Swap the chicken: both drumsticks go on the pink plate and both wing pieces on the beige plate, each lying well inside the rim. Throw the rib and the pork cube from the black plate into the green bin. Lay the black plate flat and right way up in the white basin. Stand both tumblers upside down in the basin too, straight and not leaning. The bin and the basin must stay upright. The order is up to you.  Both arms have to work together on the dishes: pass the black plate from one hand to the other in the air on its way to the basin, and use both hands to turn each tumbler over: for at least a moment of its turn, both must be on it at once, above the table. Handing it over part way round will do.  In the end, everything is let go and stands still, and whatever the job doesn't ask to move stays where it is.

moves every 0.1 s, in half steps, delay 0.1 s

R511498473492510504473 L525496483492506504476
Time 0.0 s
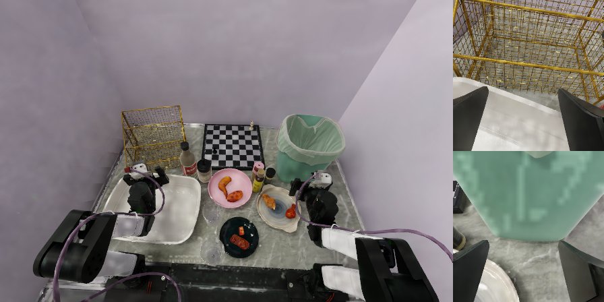C551 R587676357507517598600497493085 L424673364473507596595488527086

R524498449482520509473 L548492468484514507476
R531494430477528513481 L570484453479520511483
R532500426473532515500 L578482448475522513500
R531524430465532516500 L568504449467520516500
R523536435459534516500 L568518455459518520500
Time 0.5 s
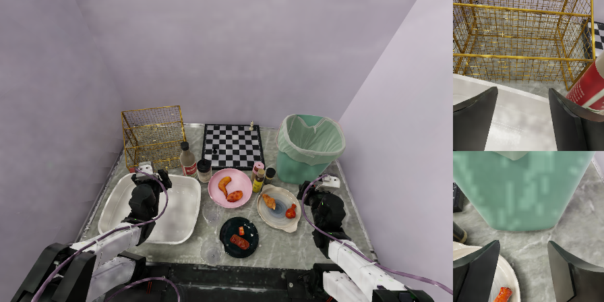C551 R590672349515523596599501484058 L435668357484511598598491517062

R515522439461534516500 L570510461459518520500
R508506450471532513500 L565502469467516518500
R502500450473534513500 L565498471469518518500
R498502450471538513500 L567500473467518518500
R498498456475534511500 L561492479473514513500
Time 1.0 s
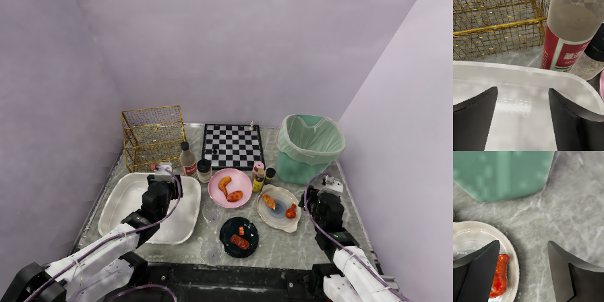C551 R590676339526544586595505469058 L450670351497531595600504501062

R492494460475538511500 L569492487473516513500
R486498459473542511500 L570502489471516515500
R486496467476538509500 L562502493475514513500
R478498469476540509500 L568500501475516511500
R474500467476542509500 L574500504474518509500
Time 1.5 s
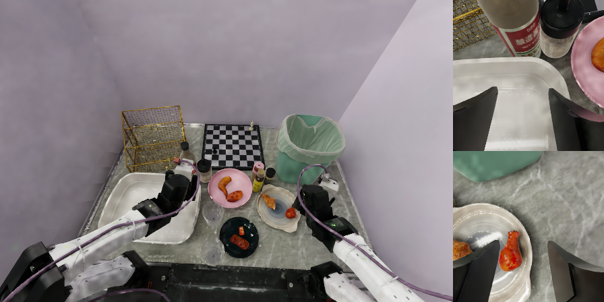C551 R585677333534560572589505454058 L464671348506548588598513486062

R473492475482538507500 L570496507476518507500
R465488482484538507500 L581500510474522507500
R465492482482540505500 L583504514472524507500
R465492486484536503500 L581504516474524507500
R471490487488532501500 L585508520474526507500
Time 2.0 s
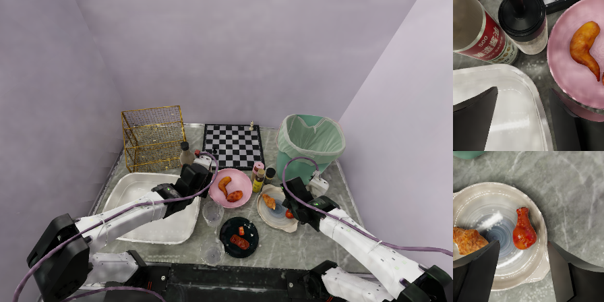C551 R575679331540574555579503439058 L476673352511562578595517474062

R481490487490530498500 L581510522474526507500
R483486489492524498500 L581506526476526507500
R492486492496518496500 L573506524478526507500
R500486492500512496500 L561506517480524507500
R506486492500506494500 L553502511484520507500
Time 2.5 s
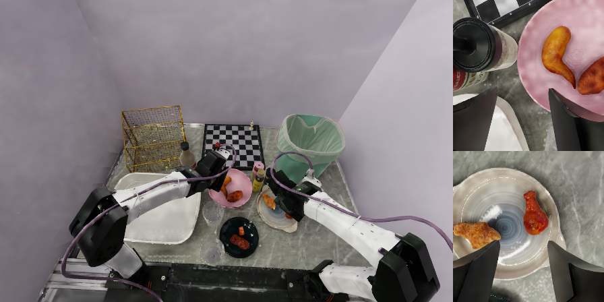C551 R569679330544578544570500429058 L489677358516574566591516461062

R506484494502504494500 L545500510486518505500
R504484496502502494500 L534496506490514502500
R504484498502502494500 L530494505492514502500
R504484500502500494500 L528492505494512502500
R506488504502500494500 L530492509494510502500
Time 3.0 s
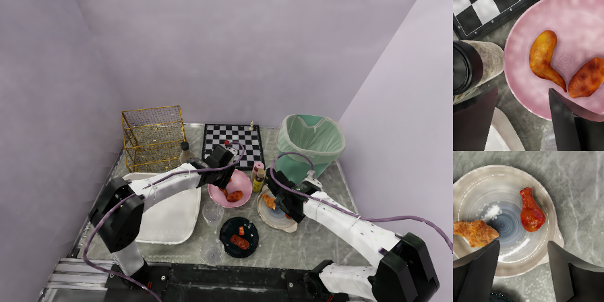C551 R569679329545579543569500428058 L495679360517579559587515453062

R508494502 L530492509494510502500
R506498502 L530494509494510500500
L526492505496510500500
L522492501498508500500
L518488501500508500500
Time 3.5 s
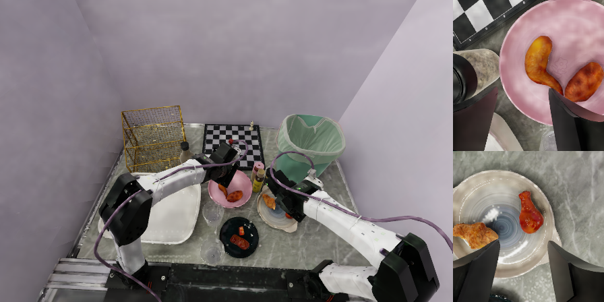C551 R570677329547577543569499427058 L497680362517581555586515451062

L516486501500506498500
L516486501500506498500
L516486501500506498500
L514488501
L510494500
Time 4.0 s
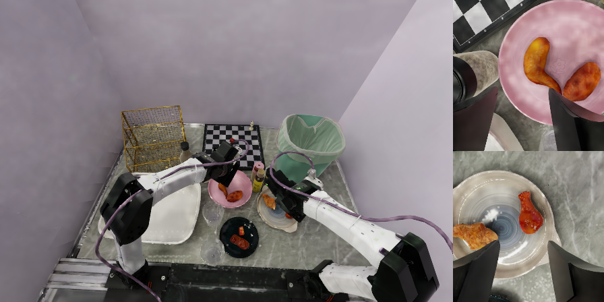C551 R570678329547577543569498427058 L499678362518581555585515449062

L504500498
hold
hold
hold
hold
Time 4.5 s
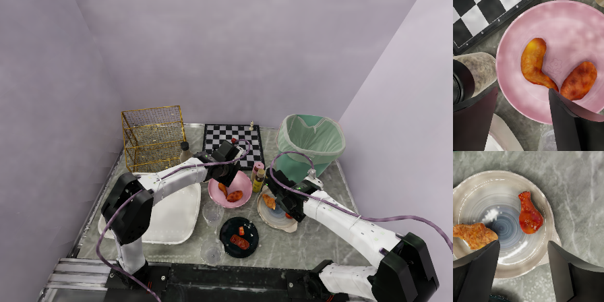C551 R570678329547577543569498427058 L499678362519582554584515448062

R512518505 L506520510502494500500
R528536509 L515542519502488500500
R534552508 L519562525502484498500
R538562502 L522566531504480498500
R520556503 L515556529508482496500
R506554504 L511546527510486494500
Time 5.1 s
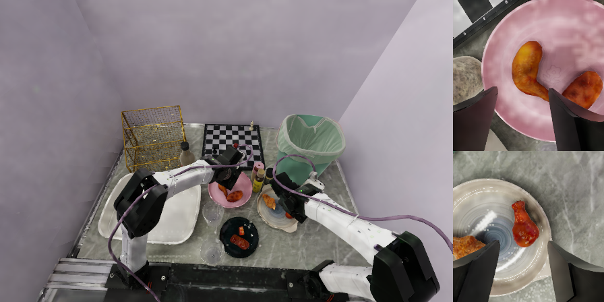C551 R575684330548577543568498427058 L502689363516584551585515450062

R496544506 L507540522512490493500
R492534508 L501542514510490496500
R492524506 L492540506506492498500
R494526502 L490530504504492500500
R496528500 L490518502504492500500
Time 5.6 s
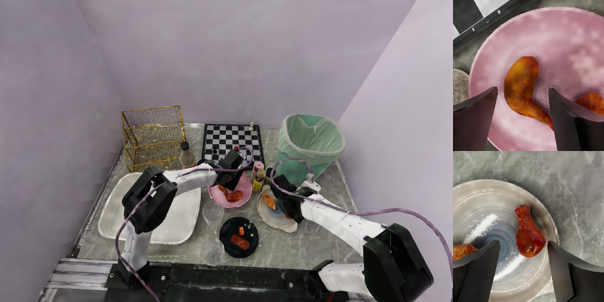C551 R574689332548576544569498428058 L504695366517582554587514452062

R496528498 L490512502504492500500
R500532492 L488512501502492502500
R501532488 L488514499502492502500
R501536488 L488512499500492502500
R498540490 L492510498
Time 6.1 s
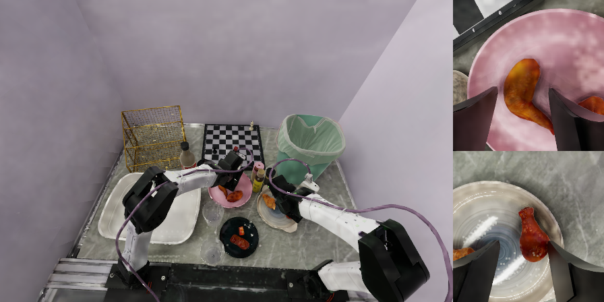C551 R574691333549575544569498428058 L503696366516582556587514454062

R496540490498500508500 L496504500
R490534492498500510500 L498504500
R486530495499500514500 L498504498
R482526497499502514500 L498504498
R482524499501500514500 L498504498
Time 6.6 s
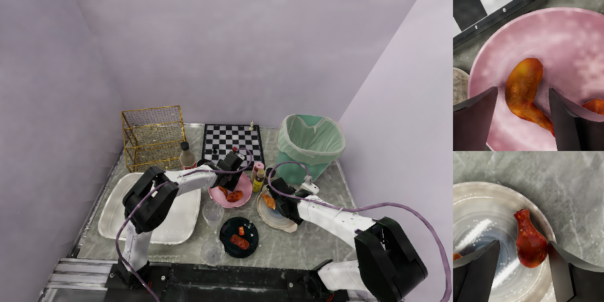C551 R576693332551574543569494428058 L503697366515581557589514456062

R482522499501502514500 L498504498
R484518499501502514500 L498504498
R494508496498502506500 L498502498
R504504492
R508502492
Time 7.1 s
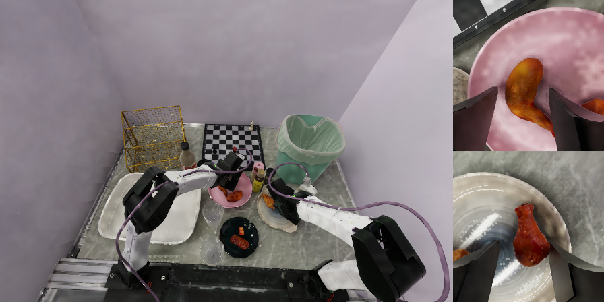C551 R573696333545577544569501428058 L503697366515581557589514456062

R510500492
R510500494
R510500494
R508500494 L498504498
R508500494
R508498496
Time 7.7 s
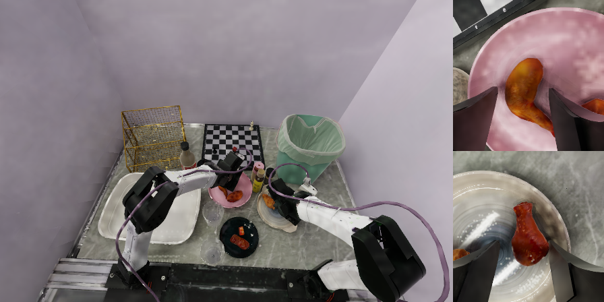C551 R573696332546578544569500428058 L503697366515581557589514456062

R506498498
R504498500
R504498502
R504498502
R502498502
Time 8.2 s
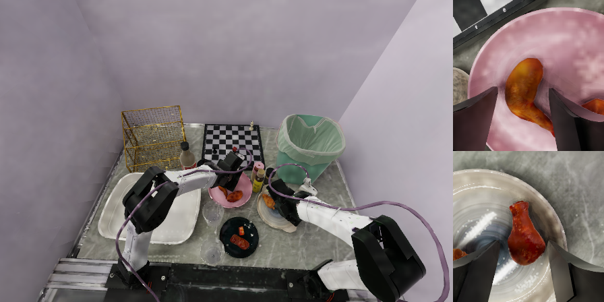C551 R573696332546578543569499428058 L503697366515581557589514456062

R502498502
hold
hold
hold
hold
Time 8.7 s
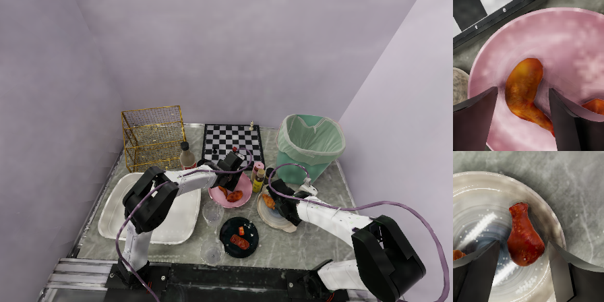C551 R574696332547577543569498427058 L503697366515581557589514456062

R500500502500500502460 L500502498500502500460
R500500502500500502460 L500502498500502500460
R500500502500500502460 L498500498500502500460
R498500502502498502462 L500498500500500500463
R496500502502498502462 L498498500500500500463
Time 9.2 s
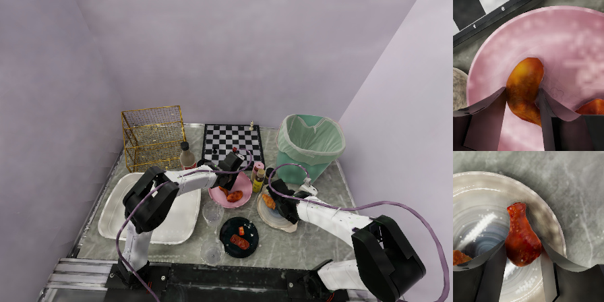C551 R574696332547577543569498427038 L503697366515581556589514456037

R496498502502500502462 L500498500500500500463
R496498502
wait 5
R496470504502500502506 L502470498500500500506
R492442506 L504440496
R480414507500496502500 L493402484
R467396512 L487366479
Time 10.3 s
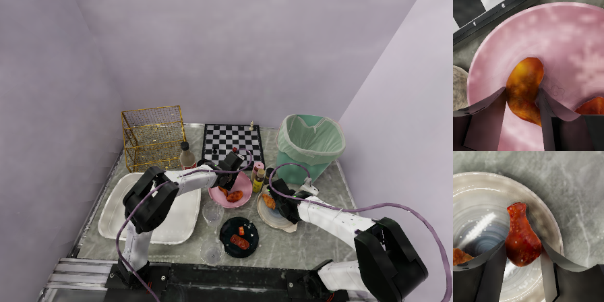C551 R574693332547577543569499427038 L502697365513583554588515455037

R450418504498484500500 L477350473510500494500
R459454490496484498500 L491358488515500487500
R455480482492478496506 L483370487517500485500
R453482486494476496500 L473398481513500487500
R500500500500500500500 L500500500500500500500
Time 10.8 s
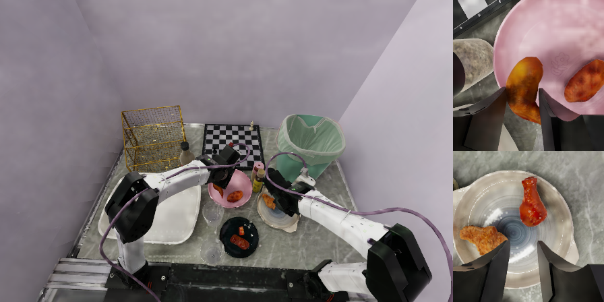C551 R566683334542577548574501433031 L496683359512584552588516455037

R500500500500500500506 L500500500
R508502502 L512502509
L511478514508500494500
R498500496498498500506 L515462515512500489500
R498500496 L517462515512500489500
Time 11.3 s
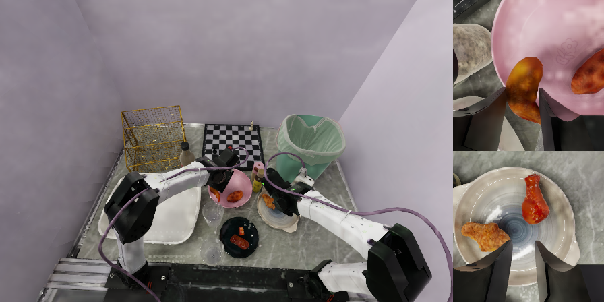C551 R566682334542577548575501434026 L494687356508587548587518454037

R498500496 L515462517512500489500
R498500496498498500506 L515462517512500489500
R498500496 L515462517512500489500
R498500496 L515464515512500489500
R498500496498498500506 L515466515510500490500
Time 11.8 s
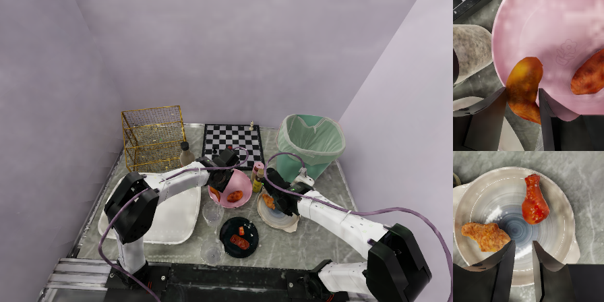C551 R566682334542577548575501434020 L494686357509587549587517454037

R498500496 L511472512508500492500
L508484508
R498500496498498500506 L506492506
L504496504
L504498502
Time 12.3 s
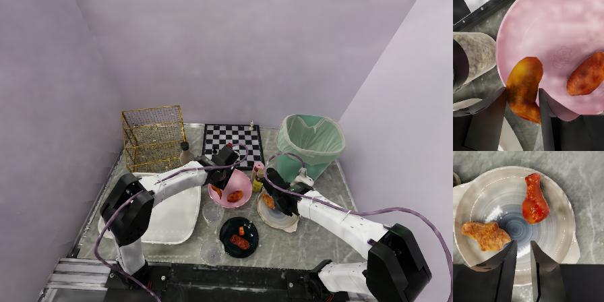C551 R566683334542577548575501434014 L495682358512584553588516455037

R500500498500500498506
hold
hold
R502500502502502500506
R502500504
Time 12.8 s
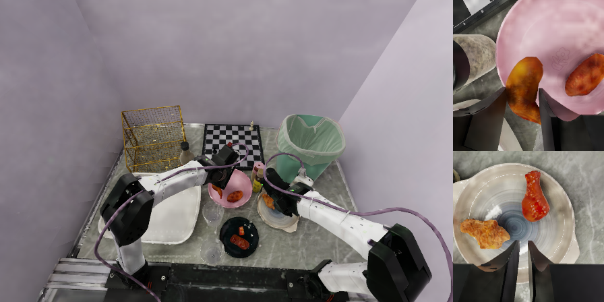C551 R565683333542577548576500435009 L496682358512584553588516455037

R502500504
R502500504502502500506
hold
hold
R502500502502502500506
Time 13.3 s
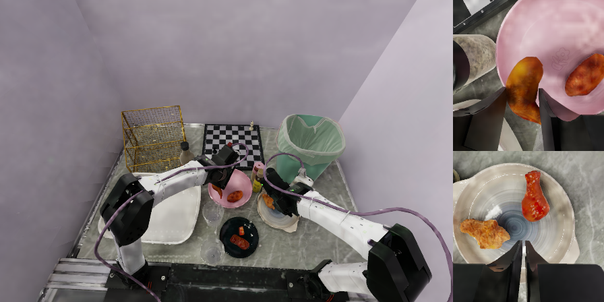C551 R565683333542577548576500435002 L496682358512584553588516455037

hold
hold
R502500502500500500506
hold
R510500508500508500540
R521500511500514498540
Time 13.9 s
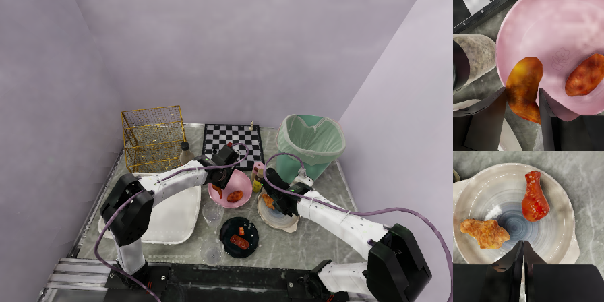C551 R565683333541577548576500435005 L496682358512584553588516455037

R527502515500518498540
R531502517498522498527
R531500519498522498523
R529496521498524498511
R527492523500524498500
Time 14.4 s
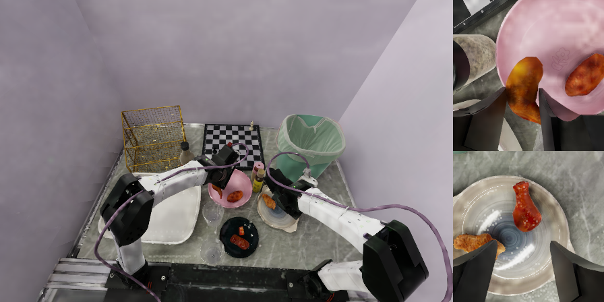C551 R570684334546577543568500427065 L496682358512584553588516455037

R527494523500524498500
R527504519498522498500
R525514515498518498500
R517524511498512498500
R506532510500508498500
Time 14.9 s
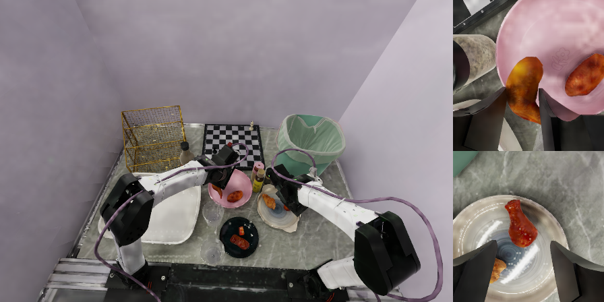C551 R575686337552578536559499419065 L496682358512584553588516455037

R502526510
R504532504
R504532504
R504534504
R504528502
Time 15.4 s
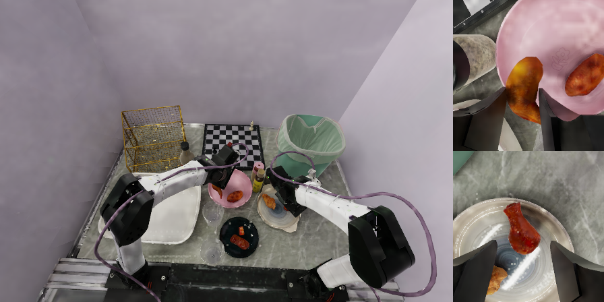C551 R575690338552578536557499418065 L496682358512584553588516455037

R504524504
R504522504
R506524502
R506528500
R506524500
